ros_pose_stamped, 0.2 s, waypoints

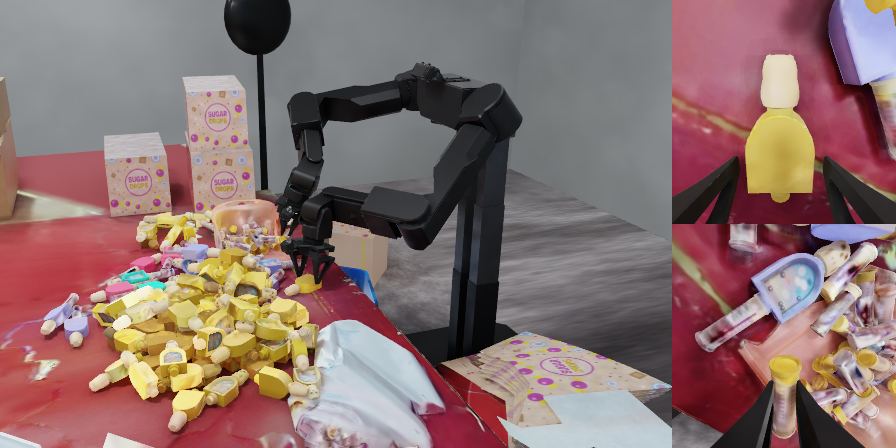R 490 -28 88, 28 -15 -95, 80 -52 32, 16. L 484 150 33, 17 8 -98, 45 -89 1, 64. Camera 995 1745 787, -32 -88 -34, -94 35 0
right_pose: {position: {x: 0.4900, y: -0.0284, z: 0.0881}, orientation: {x: 0.866, y: 0.474, z: 0.090, w: 0.134}}
right_gripper: {position: 0.0159}
left_pose: {position: {x: 0.4838, y: 0.1500, z: 0.0328}, orientation: {x: -0.969, y: -0.230, z: -0.090, w: 0.018}}
left_gripper: {position: 0.0640}

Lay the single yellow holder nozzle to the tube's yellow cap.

right_pose: {position: {x: 0.4737, y: -0.0003, z: 0.0838}, orientation: {x: 0.900, y: 0.422, z: 0.066, w: 0.088}}
right_gripper: {position: 0.0002}
left_pose: {position: {x: 0.4806, y: 0.1497, z: 0.0453}, orientation: {x: -0.970, y: -0.225, z: -0.088, w: 0.021}}
left_gripper: {position: 0.0663}
